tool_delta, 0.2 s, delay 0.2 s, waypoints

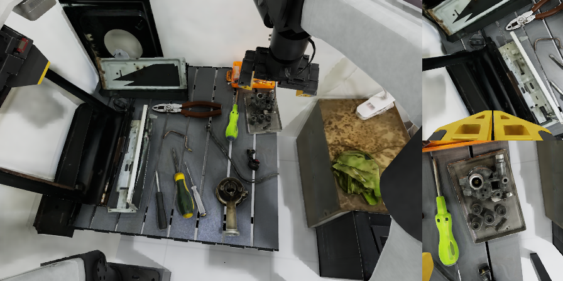R 113 419 344, 4 98 21, 98 1 -22, 94. L -262 246 255, 10 89 45, 86 15 -49, 0. Camera 558, -5 88 46, 100 6 0

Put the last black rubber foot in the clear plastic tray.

R496499487501503494501 L500500500501500501500
